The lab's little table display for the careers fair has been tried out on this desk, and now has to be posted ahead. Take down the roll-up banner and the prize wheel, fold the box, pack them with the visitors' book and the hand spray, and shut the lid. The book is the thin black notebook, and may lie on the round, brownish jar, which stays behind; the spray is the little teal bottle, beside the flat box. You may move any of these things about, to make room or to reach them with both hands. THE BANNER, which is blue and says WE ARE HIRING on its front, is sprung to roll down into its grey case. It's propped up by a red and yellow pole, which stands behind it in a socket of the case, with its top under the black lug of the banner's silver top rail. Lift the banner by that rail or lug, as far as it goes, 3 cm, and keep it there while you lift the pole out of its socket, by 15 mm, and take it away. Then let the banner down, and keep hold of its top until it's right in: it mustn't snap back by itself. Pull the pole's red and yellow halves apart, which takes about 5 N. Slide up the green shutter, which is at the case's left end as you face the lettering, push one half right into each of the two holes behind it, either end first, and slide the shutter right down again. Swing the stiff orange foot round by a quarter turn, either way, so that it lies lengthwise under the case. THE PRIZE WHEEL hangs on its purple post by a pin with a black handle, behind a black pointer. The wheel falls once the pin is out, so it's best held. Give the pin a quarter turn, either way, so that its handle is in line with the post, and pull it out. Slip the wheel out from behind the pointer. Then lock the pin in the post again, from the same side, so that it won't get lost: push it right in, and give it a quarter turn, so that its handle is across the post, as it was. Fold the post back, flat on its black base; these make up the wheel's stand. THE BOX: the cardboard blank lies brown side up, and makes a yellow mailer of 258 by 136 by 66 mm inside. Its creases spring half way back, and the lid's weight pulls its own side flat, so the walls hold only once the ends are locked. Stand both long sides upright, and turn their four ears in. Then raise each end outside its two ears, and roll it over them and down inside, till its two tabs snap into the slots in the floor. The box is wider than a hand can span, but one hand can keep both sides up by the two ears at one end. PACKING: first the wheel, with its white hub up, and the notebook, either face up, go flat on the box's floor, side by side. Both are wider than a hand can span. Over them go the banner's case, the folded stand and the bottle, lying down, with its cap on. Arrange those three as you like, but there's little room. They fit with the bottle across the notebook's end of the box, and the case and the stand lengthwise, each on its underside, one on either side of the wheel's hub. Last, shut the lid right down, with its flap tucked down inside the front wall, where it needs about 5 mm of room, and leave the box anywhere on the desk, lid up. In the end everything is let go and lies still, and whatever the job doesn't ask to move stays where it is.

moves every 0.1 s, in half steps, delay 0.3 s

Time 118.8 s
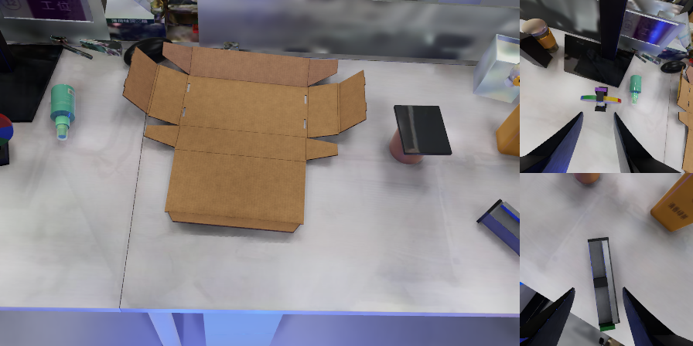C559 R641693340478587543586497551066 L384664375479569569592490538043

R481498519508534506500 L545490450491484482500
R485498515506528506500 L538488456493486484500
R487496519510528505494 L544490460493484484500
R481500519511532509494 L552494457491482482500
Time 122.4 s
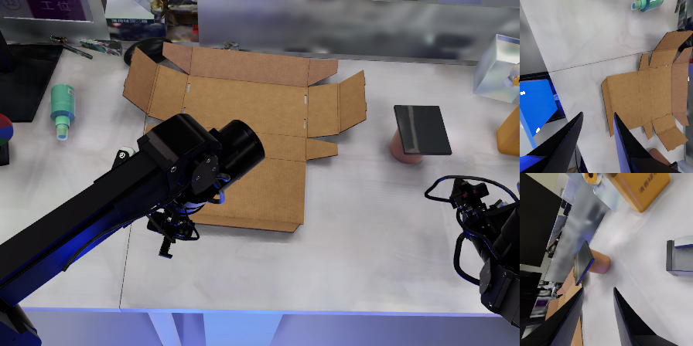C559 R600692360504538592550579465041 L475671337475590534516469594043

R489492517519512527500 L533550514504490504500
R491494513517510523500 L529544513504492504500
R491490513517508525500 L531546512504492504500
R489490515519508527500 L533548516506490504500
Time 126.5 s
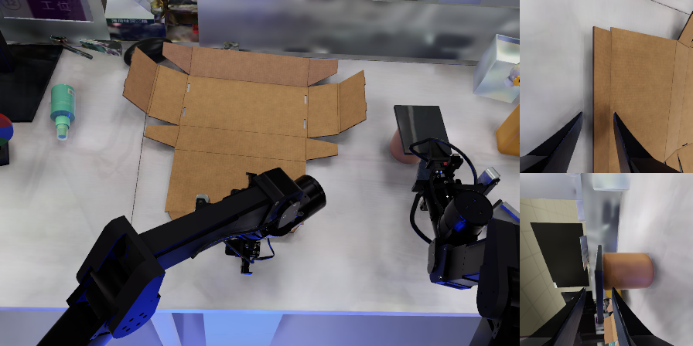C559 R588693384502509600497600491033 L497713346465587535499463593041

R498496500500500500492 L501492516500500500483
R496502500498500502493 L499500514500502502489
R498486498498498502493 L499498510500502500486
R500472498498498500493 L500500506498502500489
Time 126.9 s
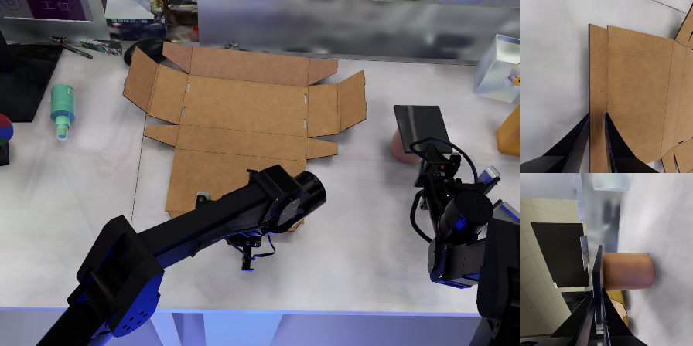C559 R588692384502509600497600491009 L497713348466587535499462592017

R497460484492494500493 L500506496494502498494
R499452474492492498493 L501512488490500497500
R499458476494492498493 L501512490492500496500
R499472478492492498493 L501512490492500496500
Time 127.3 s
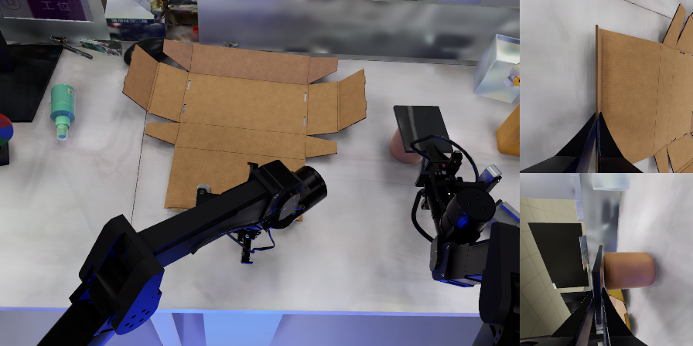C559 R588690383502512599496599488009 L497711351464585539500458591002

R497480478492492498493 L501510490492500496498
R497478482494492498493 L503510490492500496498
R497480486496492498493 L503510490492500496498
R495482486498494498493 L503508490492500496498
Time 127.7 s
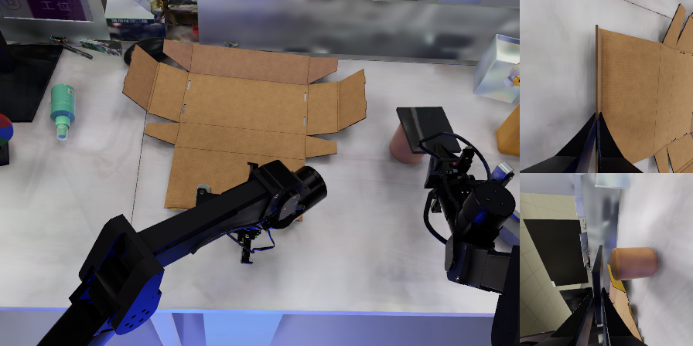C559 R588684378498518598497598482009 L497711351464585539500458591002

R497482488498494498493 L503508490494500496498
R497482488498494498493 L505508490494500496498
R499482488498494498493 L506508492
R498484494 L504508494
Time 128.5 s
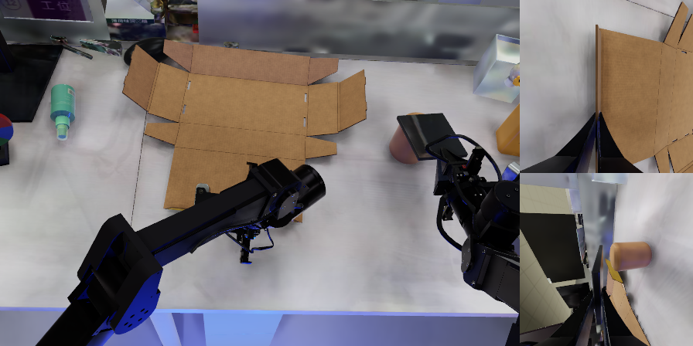C559 R588681373492525596498597474009 L497711351465586538500460591002

R498486502 L504508494
R498488502 L504508494
R500492502 L504508494
R500492502 L504508494
R500494502 L504508494
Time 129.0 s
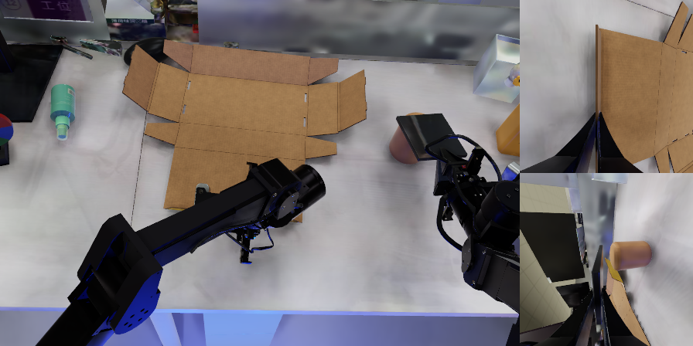C559 R588681373492525596499597474009 L497711351465586538500460591002

R500496502 L504508494
L504508494
L504508494
L504508494
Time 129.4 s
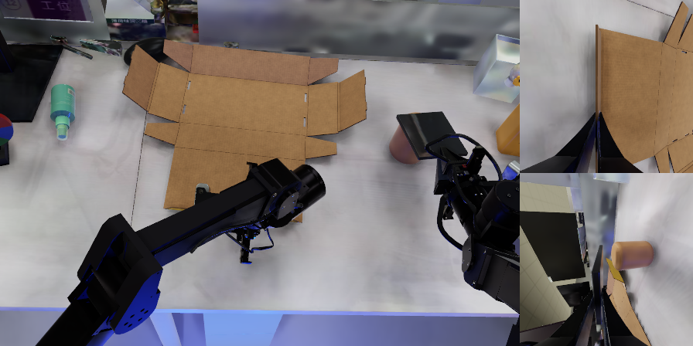C559 R588680373492524597499597475009 L497711351465586538500460591002

L504508494
L502504494492500498498
L502498492488500499498
L494500464494504500498
L485502439502506500498
L491502450506504500498
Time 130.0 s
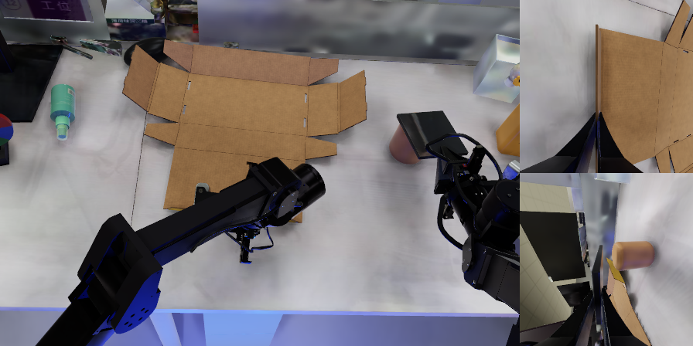C559 R588680373492524597499597476009 L497711351465587536501462593002

L486502459504510500498
L470502454502516500498
L476502463498514502498
L468502472498520502498
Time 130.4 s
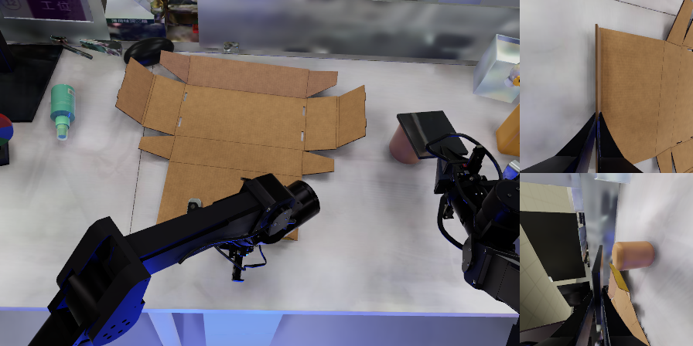C559 R588680373492524597499597476009 L494711342467587536503463593002

L452502468498528504498
L461502478498522504498
L455500486498526506498
L439502489496536506498
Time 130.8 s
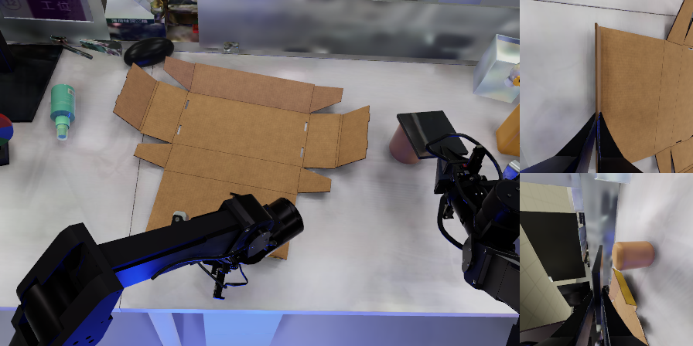C559 R588680373492524597499597476009 L488711335471588537512465593002

L424502494495544510498
L500500500500500500498
L500500500500500500498
L518502505508494500498
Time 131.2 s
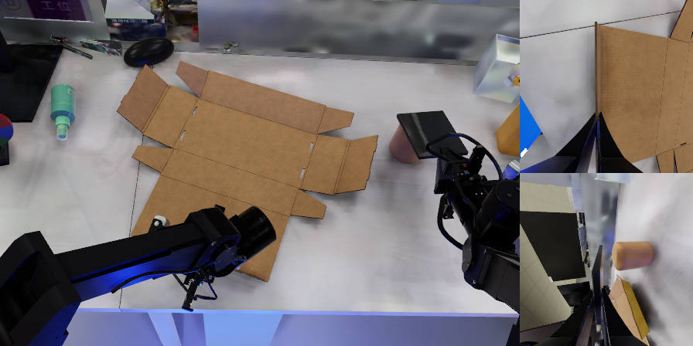C559 R588680373492524597499597476009 L480711330477590537525468592002

L506502504
L504500506
L504500506
L504500506
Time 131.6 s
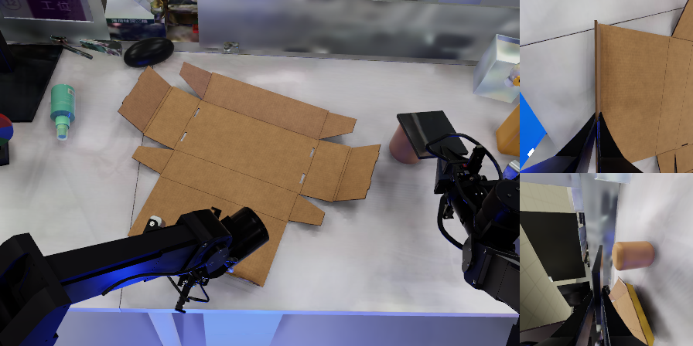C559 R588680373492524597499597476009 L479711330478591536527470592002

L504500506
L504502504
L504494504
L504486506
L504480504
L504476506
L503476512510498501498
L503478518512498501498
L477478527512514503498
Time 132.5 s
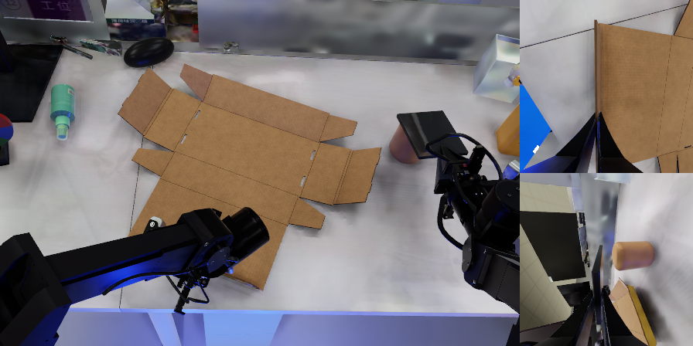C559 R588680373492524597499597476009 L479711328478592533527474593002

L450478535510530503498
L436478545508542506498
L437478553510544507499
L441480557511546509498
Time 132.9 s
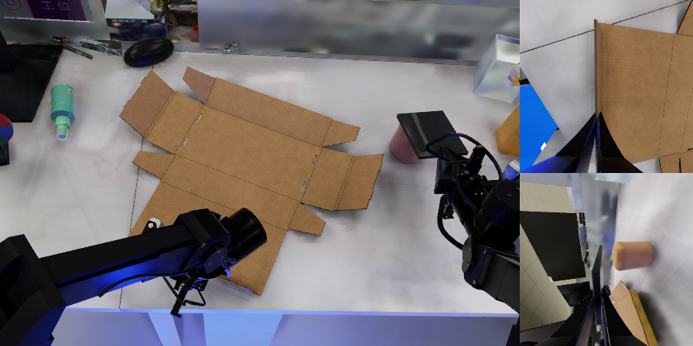C559 R588680373492524597499597476009 L477710327479593530532477592002

L443478561513546509498
L445476565513548511498
L445478567513548513498
L450476571513546515498
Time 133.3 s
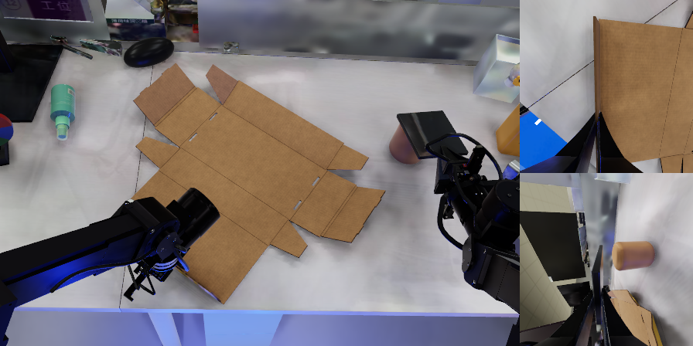C559 R588680373492524597499597476009 L466711331486595529551482584002

L452476573513546517498
L456476576513546519498
L456478580515546519498
L460478582515544521498
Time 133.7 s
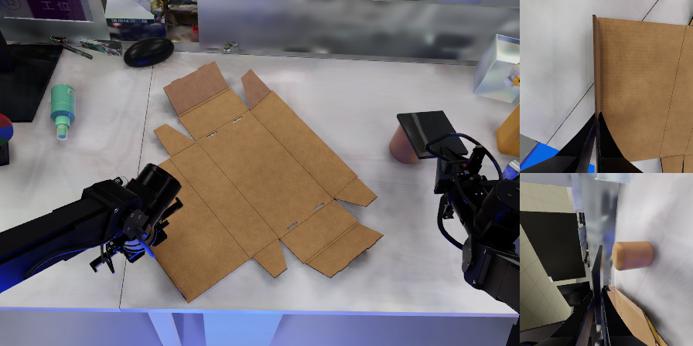C559 R588680373492524597499597476009 L457710339494596529573484567002

L464478582515544521498
L466478584515544523498
L466478582515544525498
L470476584517542527498
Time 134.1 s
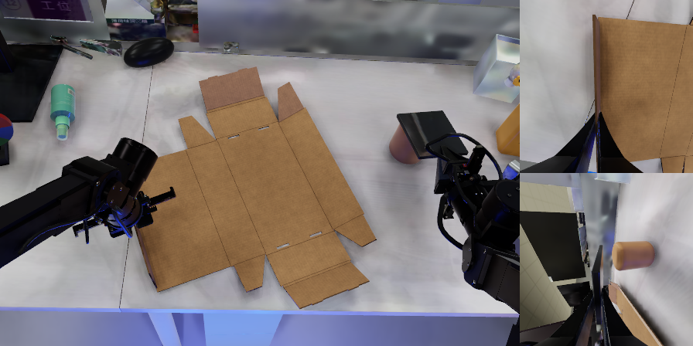C559 R588680373492524597499597476009 L452710351502596529591486540002

L472478584518542529498
L476478585518542529498
L480478585518542529498
R471494489494494496493 L482478577519534527498
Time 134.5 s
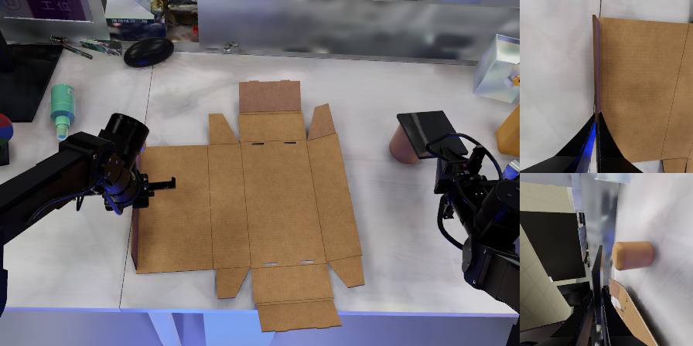C559 R588680373492524597499597476009 L453709362508596528599489512002

R445488477486490495493 L486478569519530527498
R426488470480486493493 L485478567519526525498
R453504478484492497493 L481478553519514523498
R457512476482492495493 L483476551519514523498
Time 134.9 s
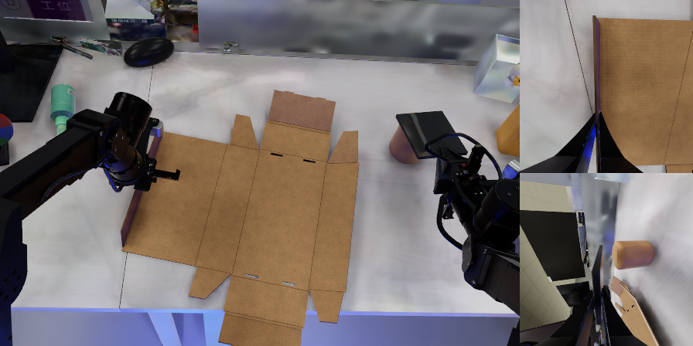C559 R586678372491526596501597474009 L455709372511595528599493486002

R446508471480492493493 L487476559521518525498
R426502466478486493493 L491476565521522525498
R451506477484490495493 L485476553519512523498
R457510478484492495493 L491476551521512523498
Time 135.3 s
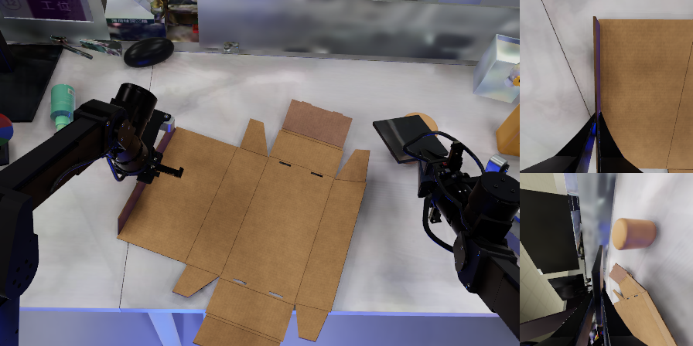C559 R575676368485534593506594466009 L457709377512595528596497471002

R447508473482492493493 L497476554523516525498
R428504468480488493493 L501476562525522527498
R453504476486492495493 L491476553523512525498
R459510476484492495493 L491476553523512523498
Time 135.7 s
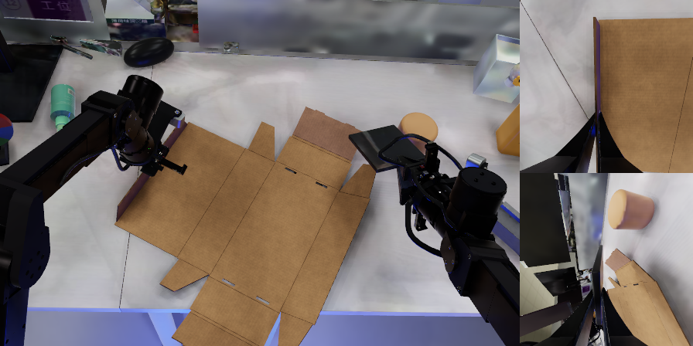C559 R565676363481544588512590458009 L461709382513595529591500459002

R449510473480492493493 L497474556525516525498
R428506466478486491493 L503474560525520525498
R453506476484490495493 L496474548523512523498
R459512476484492495493 L496474548523512521498
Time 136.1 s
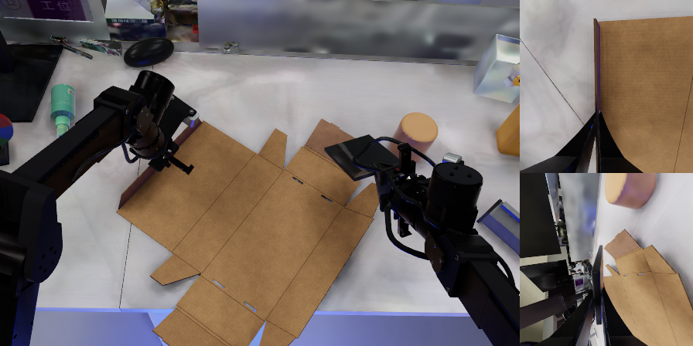C559 R554676359477553582518585451009 L465709386513594530585506447002

R449512473482492493493 L503472552525514523498
R428510464478488491493 L511472556527520523498
R455512474484492495493 L502472546525512521498
R461518474482494495493 L502472546525512519498
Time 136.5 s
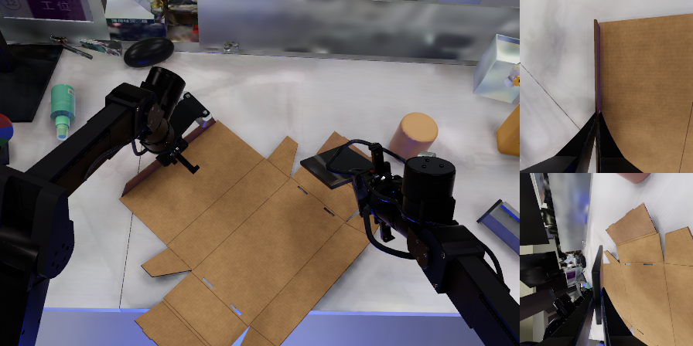C559 R544676354473561575525580445009 L469709390514594532576511436002

R453520472480494493493 L508472548527512519498
R440518469480490493493 L511470550529514519498
R455518474482494495493 L508470548527512517498
R473524481484498495493 L496470542525504515498
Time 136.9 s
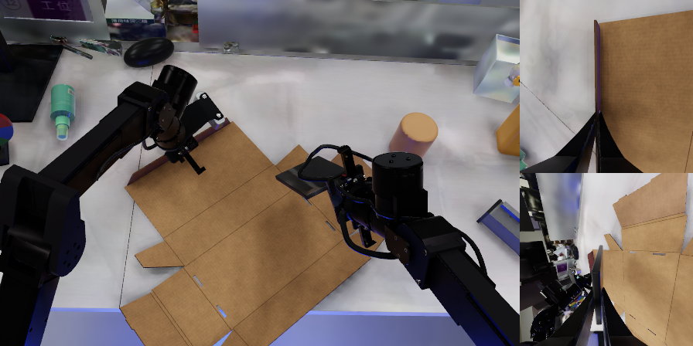C559 R533676349470568567532573440009 L475709393515593534567516427002

R479526483488498495493 L486470537521496513498
R481526485490498497493 L484470535521492511498
R485522487490498497493 L482470535521492511498
R489520491492500496493 L482470535521492511498
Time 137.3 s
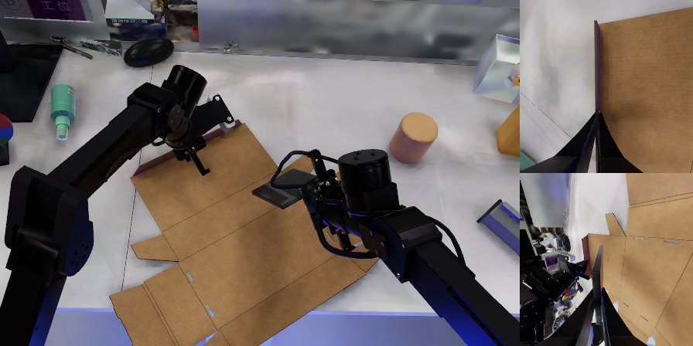C559 R524678345468574560538568437009 L479709394516592536559521422002

R489518491492500496493 L482470535521492511498
R489518491492500498493 L483474527516492509498
R491518490492500498493 L487478519512494507498
R491518490492500498493 L491482513508496506498
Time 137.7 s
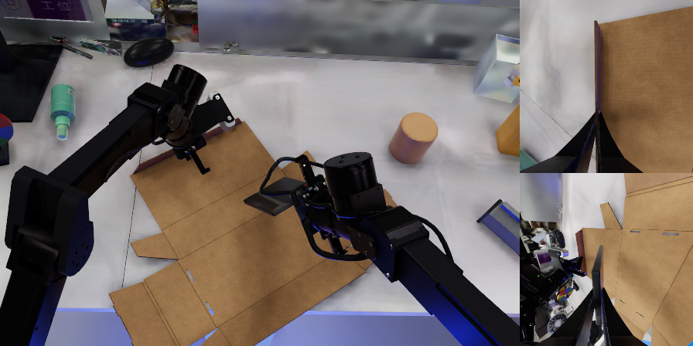C559 R521680344468576557540565435009 L479709396515591538559523422002

R496514492494500498493 L494488506
R500510494 L498494502
R502508496
R502508496
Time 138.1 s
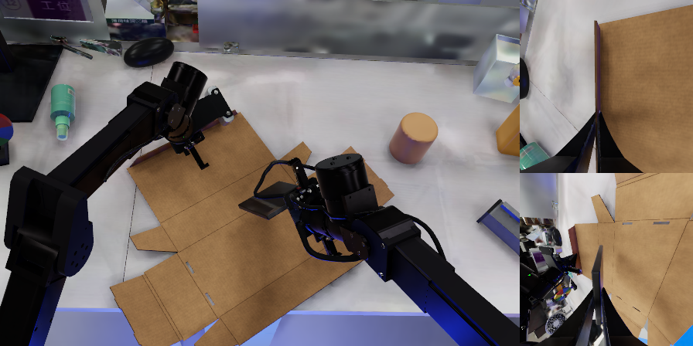C559 R519682343468577555541564435009 L477707398511589544559529425002

R502508496
R502506496
R502504496
hold
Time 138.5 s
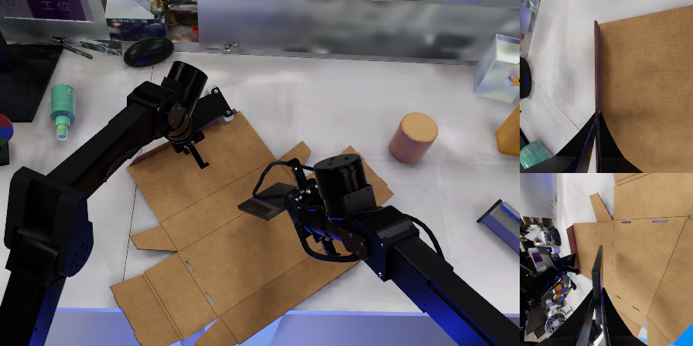C559 R519682343468577555541563434009 L477706399510589544559530425002

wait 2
R504526500 L500504500
R508550502 L500508500
R510560501 L498510502500500500514
R506550504 L498512502500500500507
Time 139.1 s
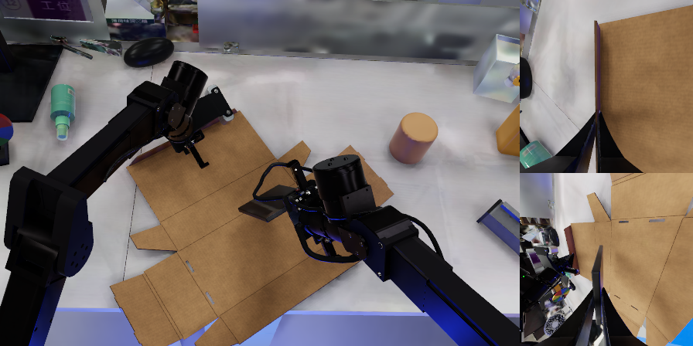C559 R519683342469578554541562433009 L477706399510589544559530426002

R500536506 L496514504498500500515
R498530506 L492516502496500500510
R498516504 L492510500496500500524
R498504502 L492508496494500500518
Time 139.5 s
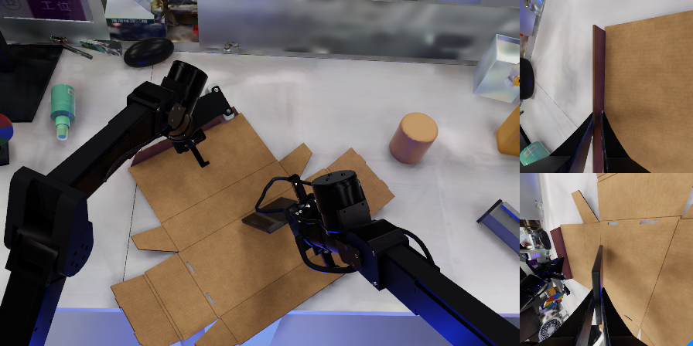C559 R521693341470579553541561432009 L477706400511588546560531426011

R504514492500498498514 L499492486494498500516
R509524486500498498507 L505476474494496498507
R511534483498498498520 L508464460492492496505
R507530488500498500514 L518454453494488494500
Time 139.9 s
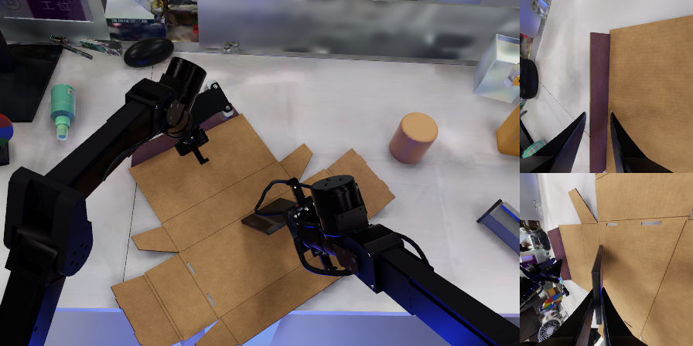C559 R521696342470578554540562433009 L477704400511588547560532426035

R506526494502498502521 L517476443489482491506
R504530494502498502514 L513500435487476489506
R504534496502498500516 L509512435485472487507
R502534496502498500509 L513508439489470487505
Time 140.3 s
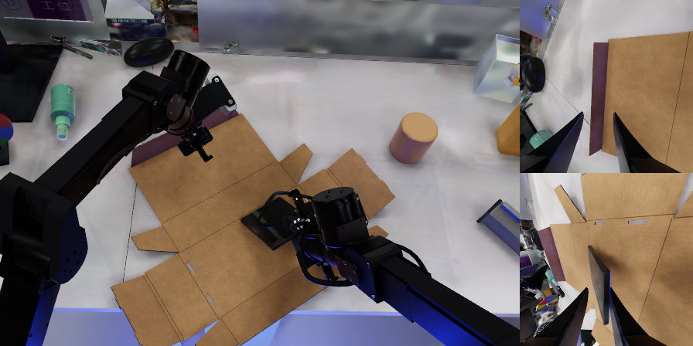C559 R522702339470579553541561432032 L479695395511588546564529429044

R500520498500498500505 L513506441491470486507
R500508500 L513508441491470486505
R504490494 L513508441491470486507
R507478488 L513508441491470488505
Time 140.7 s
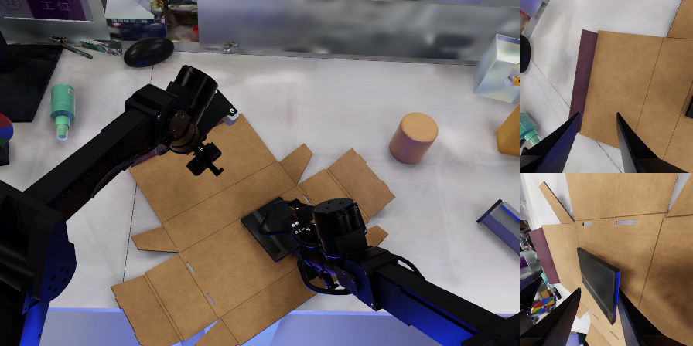C559 R523708339470579553541561432050 L480695383511590542576519438052

R513470481 L513508441491470488507
R515472477 L511510441491470488505
R519458477500490498500 L509510443491470488507
R521442479500484494500 L509510445491470490505
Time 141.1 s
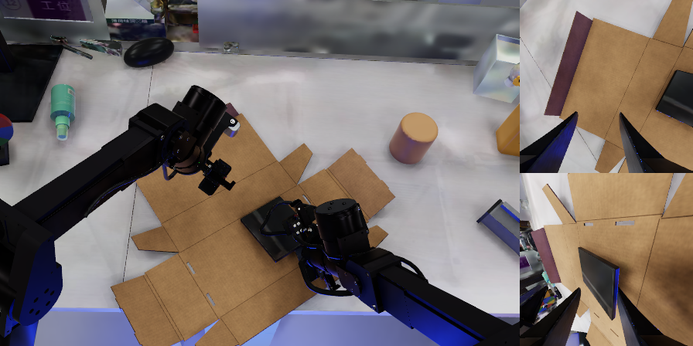C559 R524705338470579554541562433050 L483695372511591540587511452060

R515454485500484494500 L506510462494478494500
R518482491499476490506 L506510458492478494505
R524504493499466486506 L505510450492474494505
R528506497501458482507 L509510437492470492506
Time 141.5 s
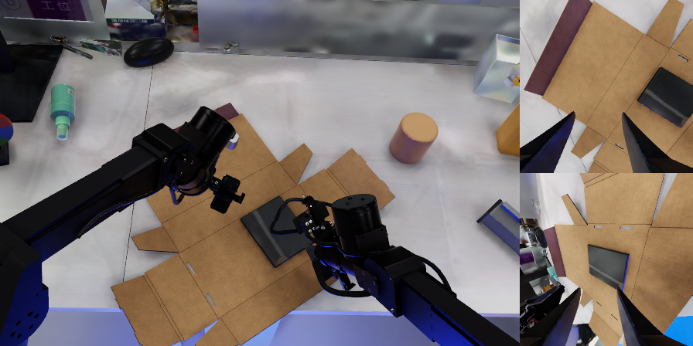C559 R528696335469578554544562435050 L485695362511592539594503466067

R526506497501454482500 L509510435490468493500
R526508495501454482506 L507512438490468493505
R526508495503454484500 L505512438492468492500
R526506495503454484506 L505512436492468494505
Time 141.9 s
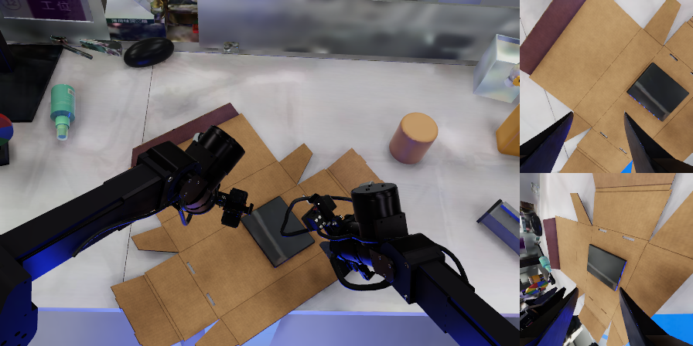C559 R533694335466580549560558446058 L487694353511592537598497480074

R526506495503454484500 L507510438492466494500
R526506495501454484506 L507510436492466494505
R526506495501454484500 L505512436492466494500
R526506495501454486506 L503512436492466494500
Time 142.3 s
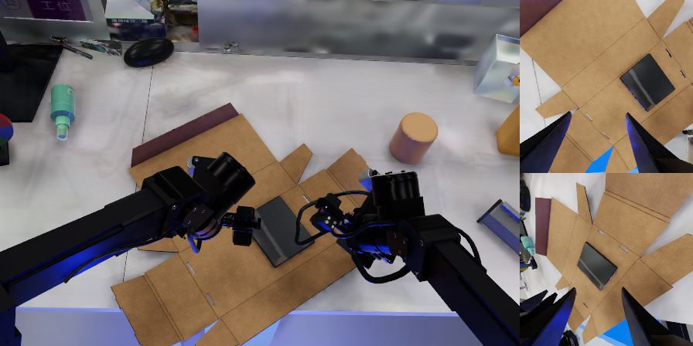C559 R539695336464583542578552465064 L489694342510593536599490498079

R526506493501454486500 L503510438494466496500
R524506493501456486506 L503510436494466496505
R524504493501456486500 L503510438494466496505
R526506493501456486505 L501512438494466496500
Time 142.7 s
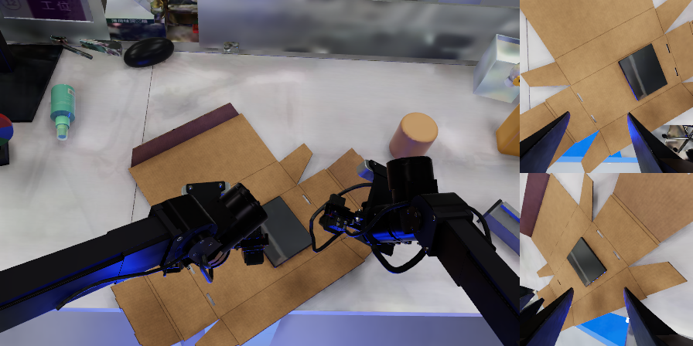C559 R545696337463586535588544484070 L491694331509593535598484515083

R528506493501456486500 L501512438494466498500
R528506493501456486506 L501510438494466498500
R528506495501456484505 L501510438496468498500
R518506493499470490500 L494510460498478502500
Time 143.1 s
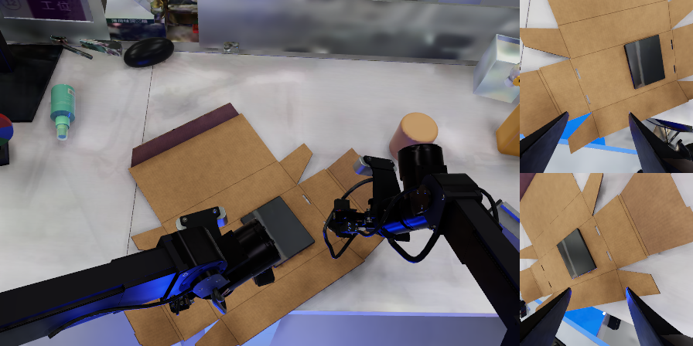C559 R552696338464590527593534512077 L494694318508594534591479535087

R518504491500472492500 L488516467498480502500
R518504493498472492500 L486520469498480502500
R520504495499474490500 L488522467498482502500
R514510491498478492506 L489522473498488504500
